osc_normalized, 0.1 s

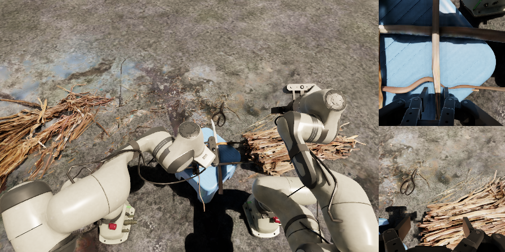R 348 -449 409, 49 -2 -87, -2 -100 1, 88. L 144 -36 286, 0 -11 -99, -100 -4 0, 31. Camera -192 13 1213, 51 -2 -86, -4 -100 1

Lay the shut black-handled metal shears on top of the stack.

[0.069, 0.076, -0.110, 0.004, 0.032, -0.015, -0.09, 0.007, 0.004, 0.095, 0.000, 0.000, 0.000, 0.23]
